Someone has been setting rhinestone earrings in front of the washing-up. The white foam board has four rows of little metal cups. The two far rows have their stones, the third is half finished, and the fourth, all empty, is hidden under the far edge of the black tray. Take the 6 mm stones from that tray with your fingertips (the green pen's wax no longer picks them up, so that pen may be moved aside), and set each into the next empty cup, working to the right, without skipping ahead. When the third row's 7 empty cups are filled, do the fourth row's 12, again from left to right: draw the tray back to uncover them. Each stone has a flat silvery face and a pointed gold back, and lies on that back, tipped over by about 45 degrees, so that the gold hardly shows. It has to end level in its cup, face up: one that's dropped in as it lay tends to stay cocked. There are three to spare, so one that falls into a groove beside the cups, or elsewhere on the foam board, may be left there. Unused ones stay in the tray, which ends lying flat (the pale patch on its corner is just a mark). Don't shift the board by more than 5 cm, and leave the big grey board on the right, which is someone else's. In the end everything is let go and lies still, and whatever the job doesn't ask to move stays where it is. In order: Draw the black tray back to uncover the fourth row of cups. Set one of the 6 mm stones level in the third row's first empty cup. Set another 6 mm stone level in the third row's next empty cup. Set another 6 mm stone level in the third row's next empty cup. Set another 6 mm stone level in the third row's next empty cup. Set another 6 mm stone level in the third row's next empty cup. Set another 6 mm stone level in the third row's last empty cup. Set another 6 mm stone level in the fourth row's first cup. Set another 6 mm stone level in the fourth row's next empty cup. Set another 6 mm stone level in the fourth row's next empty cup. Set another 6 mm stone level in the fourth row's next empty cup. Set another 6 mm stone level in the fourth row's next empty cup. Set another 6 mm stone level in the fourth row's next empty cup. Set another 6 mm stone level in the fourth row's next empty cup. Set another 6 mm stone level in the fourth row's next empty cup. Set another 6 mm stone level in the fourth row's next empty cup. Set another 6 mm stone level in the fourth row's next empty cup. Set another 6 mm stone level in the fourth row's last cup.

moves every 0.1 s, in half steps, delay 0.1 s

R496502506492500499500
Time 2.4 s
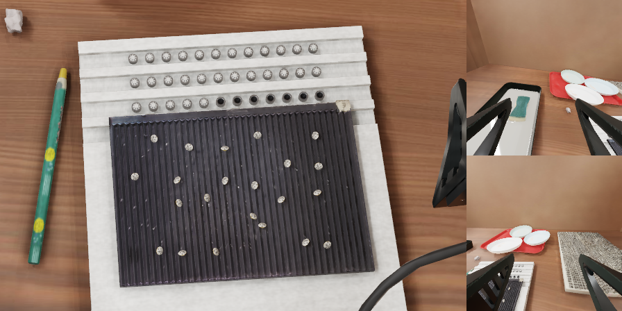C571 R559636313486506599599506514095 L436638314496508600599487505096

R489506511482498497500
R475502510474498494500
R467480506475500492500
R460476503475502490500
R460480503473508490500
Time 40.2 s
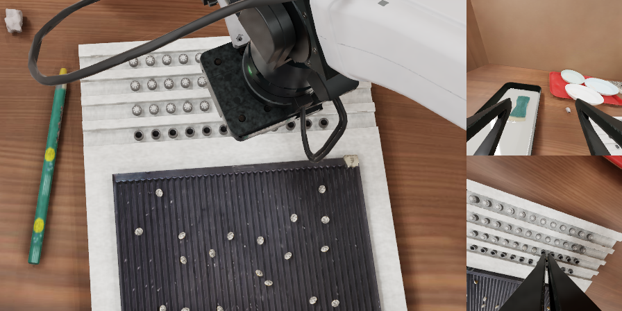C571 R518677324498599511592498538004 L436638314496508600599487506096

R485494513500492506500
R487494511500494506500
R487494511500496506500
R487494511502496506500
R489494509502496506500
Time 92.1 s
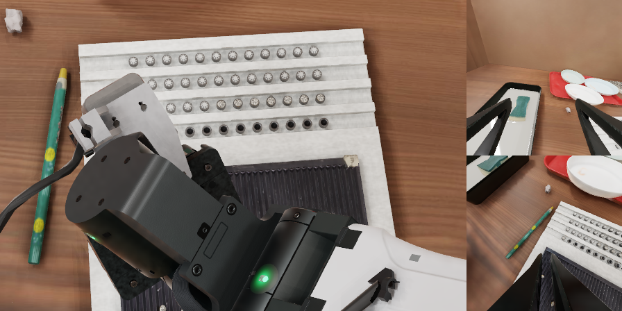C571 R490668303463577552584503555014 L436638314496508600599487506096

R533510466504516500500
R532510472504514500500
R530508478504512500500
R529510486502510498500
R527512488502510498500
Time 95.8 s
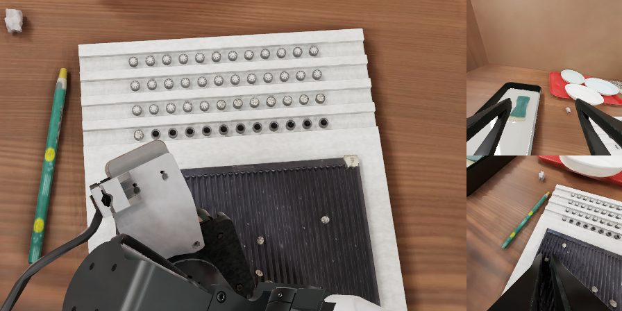C571 R493675297468574559589502546014 L436638314496508600599487506096

hold
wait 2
R498500500500500500491
R498500500500500500491
hold
hold
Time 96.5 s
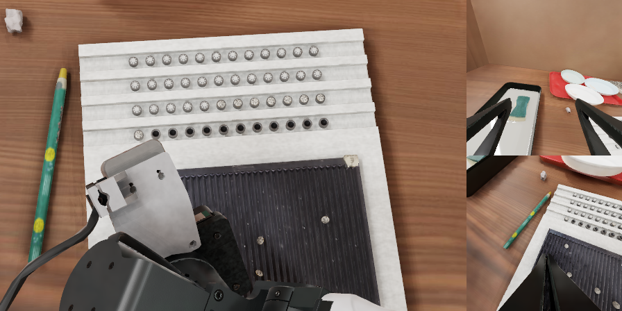C571 R492675297467574558589503546004 L436638314496508600599487506096

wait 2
R502492502494496496506
R502484502487492491500
R501470514477484488500
R498458522471478488500
R491454543471472490500
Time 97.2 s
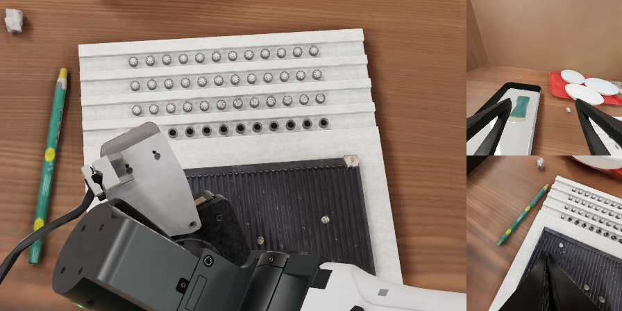C571 R496675298475583549588498548004 L436638314496508600599487506096

R478450558470468494500
R477464566471466492500
R482486559473464490500
R481492541480468495500
R481498533484472497500
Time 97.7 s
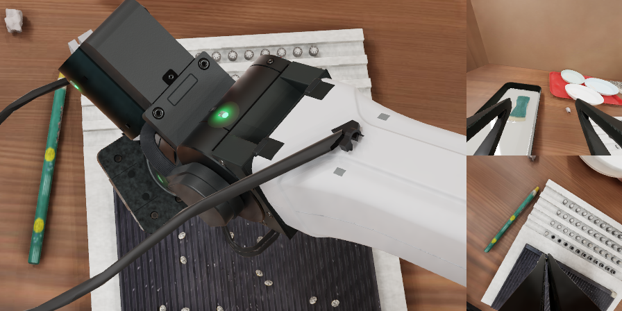C571 R497671311483595526581499558004 L436638314496508600599487506096

R482500527488476497500
R484504527490480495500
R488502523492484497500
R488500523494488500500
R489496517496490502500
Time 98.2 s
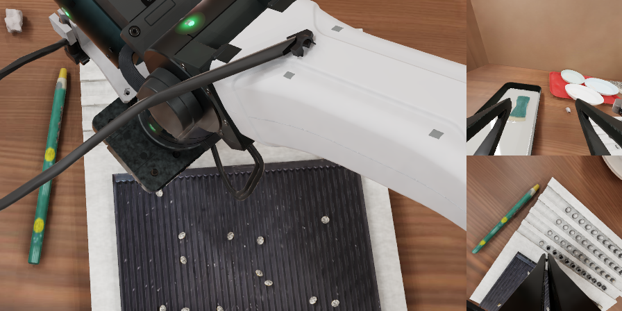C571 R497675316487598514574500567004 L436638314496508600599487506096

R489498511496490500500
R489500507494490498500
R489504509494490496500
R489504509494490496500
R489496507498494500500
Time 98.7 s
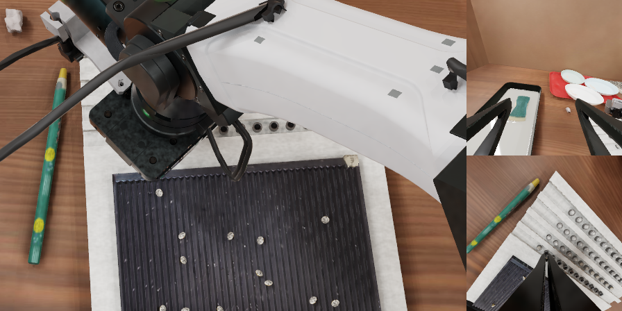C571 R497677317492599508571500571004 L436638314496508600599487506096

R489494507
R492494505
R492494505
R492494505
R492494505
R492494505
R492494505
R494494506
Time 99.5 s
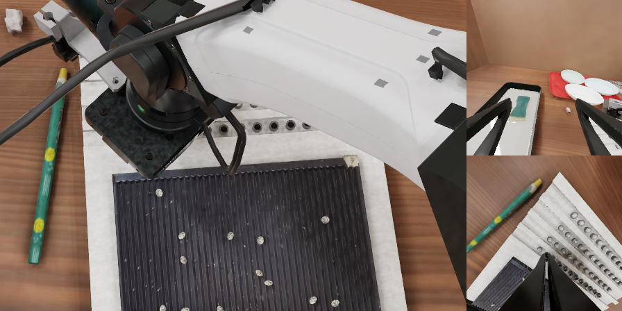C571 R496677317493600506569500572004 L436638314496508600599487505096

R496496504
hold
hold
hold
R500500500500500500514
R500500500500500500510
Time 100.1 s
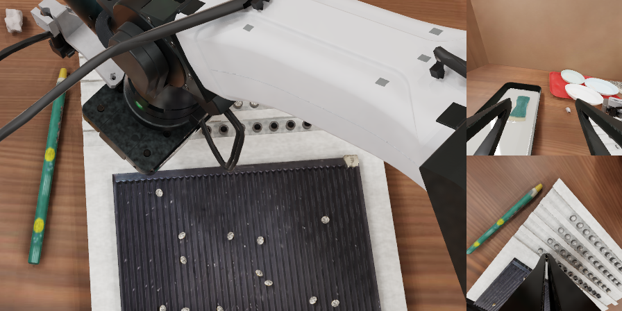C571 R495677318492599507569501572007 L436638314496508600599487505096

hold
hold
hold
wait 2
R500488500498494498500
R500478498496490496500
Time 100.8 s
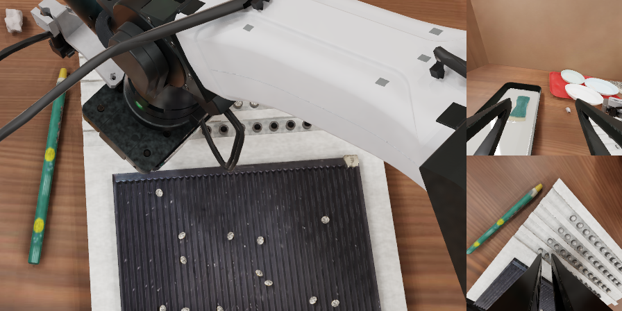C571 R495676318492599507569501572014 L436638314496508600599487505096

R505468480494484494500
R511466465495480492500
R515470439495476492500
R511466431498476496500
R509466432500480498500
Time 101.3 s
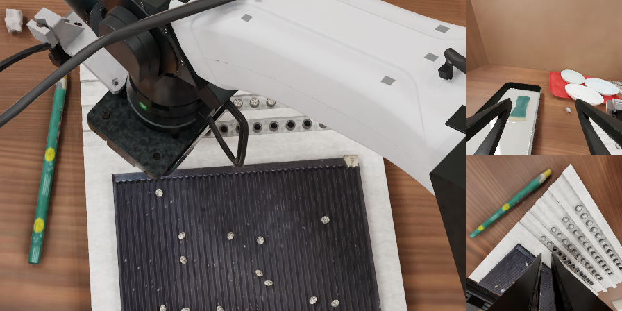C571 R497673314497600502562501578014 L436638314496508600599487505096

R519480431498482496500
R523494436497486492500
R525500436497486492500
R522498446496488494500
R522494453498490494500
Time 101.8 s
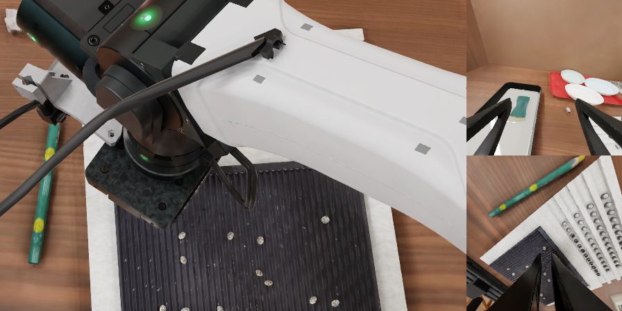C571 R497671304498600500554501584014 L436638314496508600599487505096

R519494459498492494500
R519498461498492494500
R521502463498490494500
R521504465498490494500
R521504465498490494500
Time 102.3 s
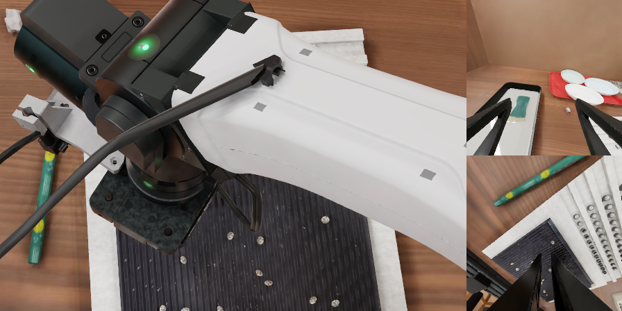C571 R498671300500600499551501586014 L436638314496508600599487505096

R518500469500492494500
R518498475500494496500
R516494479500494496500
R515494481
R515494483
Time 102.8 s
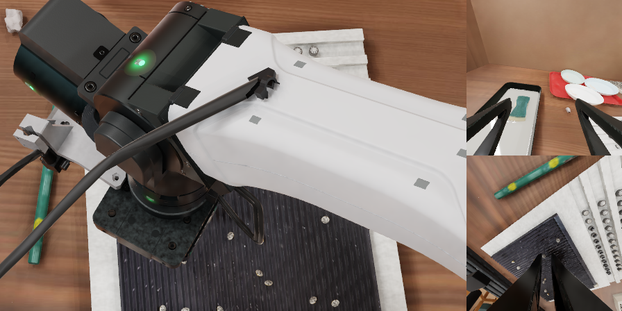C571 R499672298501600498549501587014 L436638314496508600599487505096

R513494483
R511494487
R509498491
R506500494
R504502498
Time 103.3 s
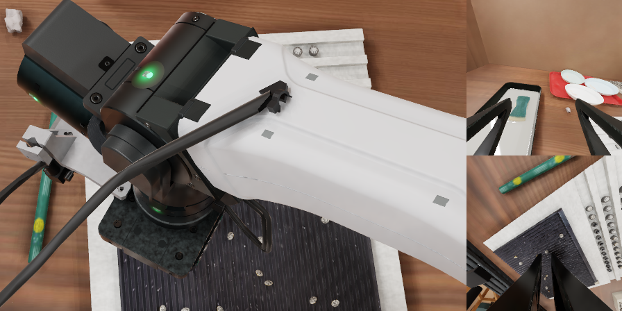C571 R500672296502600498547501588014 L436638314496508600599487505096

hold
hold
hold
R502508500
R502514500
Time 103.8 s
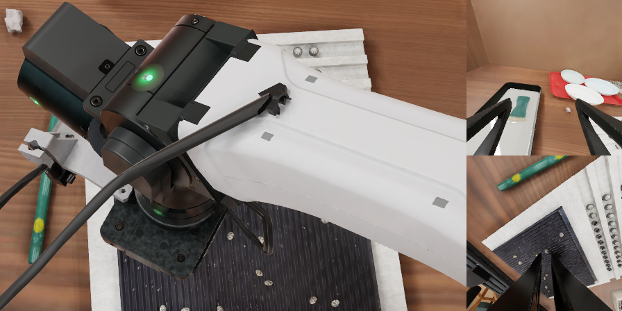C571 R500672296503600498547501588014 L436638314496508600599487505096

R502518498
R496520502
R496520504
R496522502
R498522502
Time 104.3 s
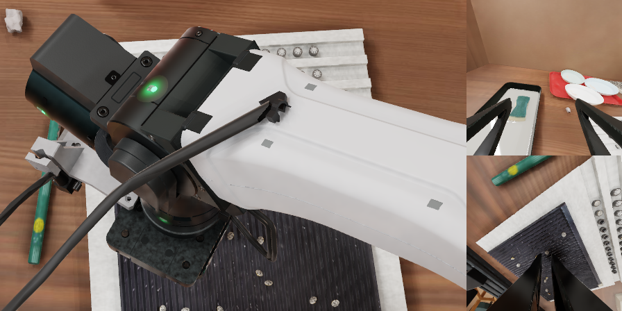C571 R501674295503600498547501588014 L436638314496508600599487505096

R498518500
R498516502
R498514502
R498514502
R498514502
R498514502
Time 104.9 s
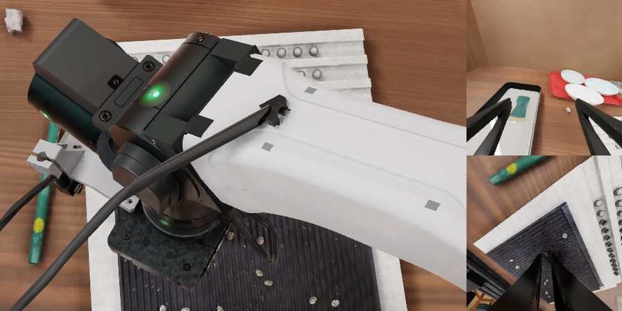C571 R501675295502600498547501588014 L436638314496508600599487505096

R500514500
R500512500
R500508500
hold
hold
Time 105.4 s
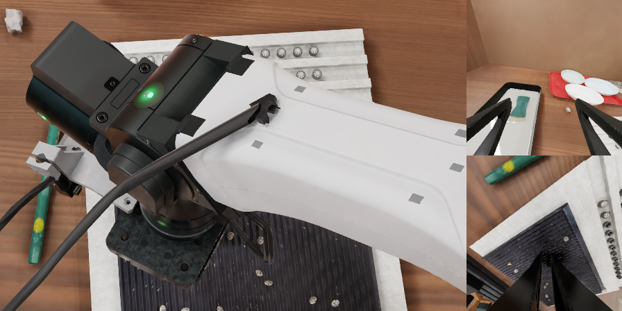C571 R501677295503600498547501588014 L436638314496508600599487505096

hold
R498500500500502500491
R498500500500502500491
R502500504
R502500506
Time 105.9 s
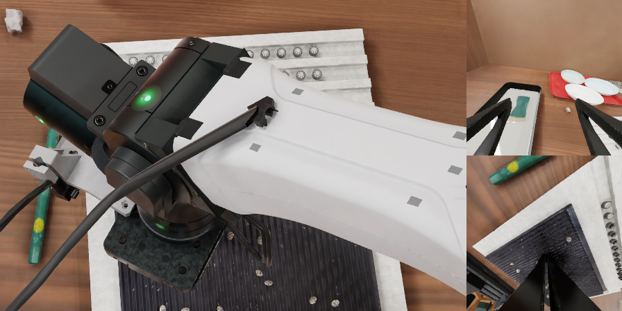C571 R500677295502600497546502589004 L436638314496508600599487505096

R502500504
hold
R502492504506496506500
R502482506509492515500
R501468516514484525500
R502456526516478533500
R501452546515474539500
R496452558515470543500
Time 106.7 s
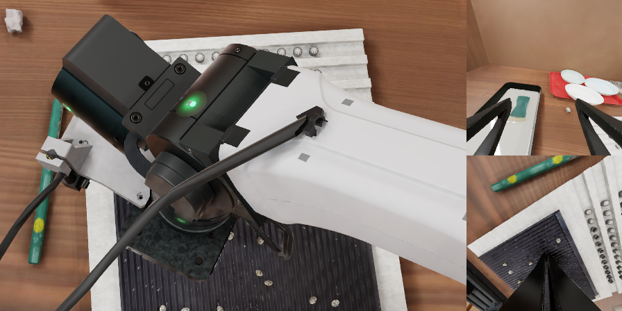C571 R500674299491599505542499591004 L436638314496508600599487505096

R493468562511466545500
R492478552507464543500
R490482529503468534500
R487492515502470530500
R485504509500472528500
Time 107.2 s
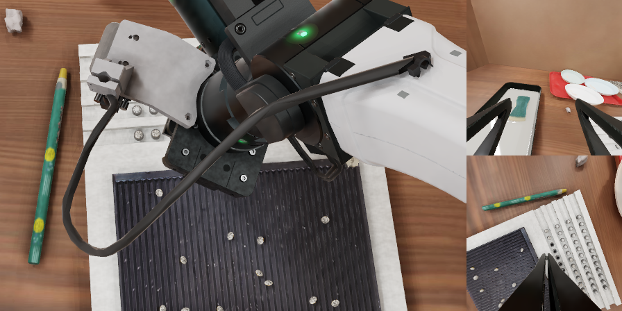C571 R500671314467594513531498595004 L436638314496508600599487505096

R491512507498476526500
R492514501496480522500
R492508497497482520500
R492502493497484516500
R493502489497486518500
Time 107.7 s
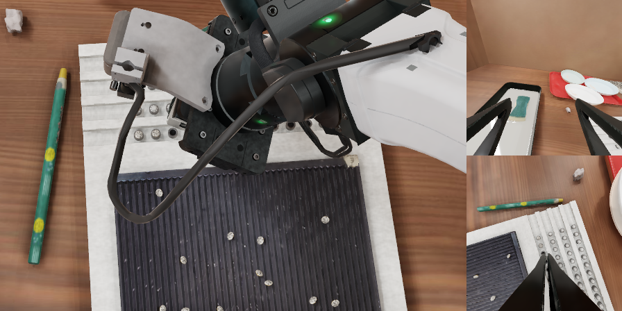C571 R499674319456589511522499597004 L436638314496508600599487505096

R493506489497486520500
R495510488497486520500
R497510486497484520500
R495504484495486516500
R495496484495490512500
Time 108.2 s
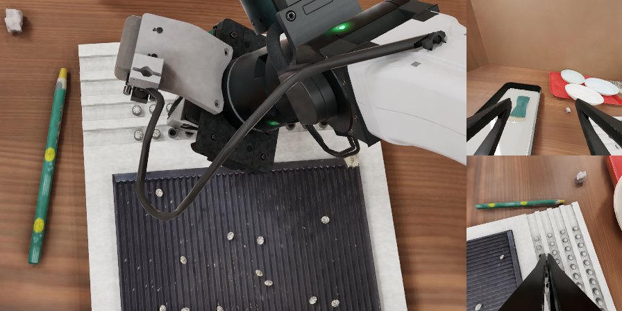C571 R499676319449585510517499598004 L436638314496508600599487505096

R495494486495492510500
R495494486495494510500
R495496486495494508500
R495496486495494508500
R495496488497494508500
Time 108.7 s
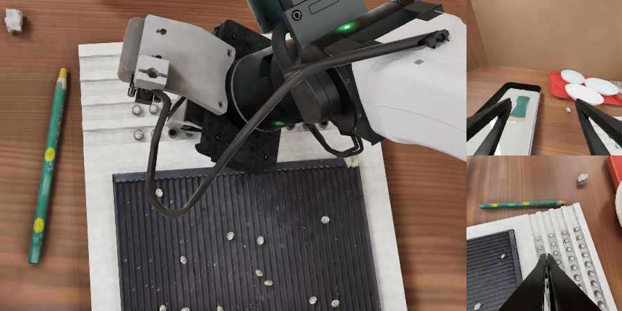C571 R498676319447584508516500599004 L436638314496508600599487505096

R497496492498496506500
R500496498
R500496500
R502496502
hold
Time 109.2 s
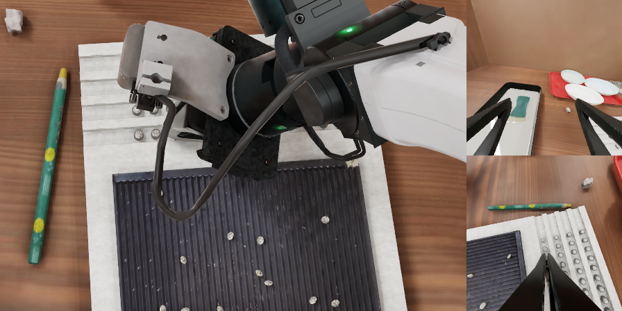C571 R498676317444583505513503599004 L436638314496508600599487505096

R502498502
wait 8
R500498502500500498510
R500498502500500498510
R500496502502500500506
R500496504
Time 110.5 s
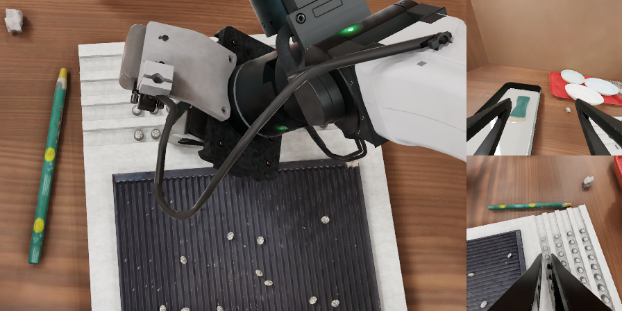C571 R498676317444583505513503599013 L436638314496508600599487505096

R500496504
R500496504
R500484500502496502500
R500472498502490504500
R502462480503480508500
R498450468507474515500
R498452448508470521500
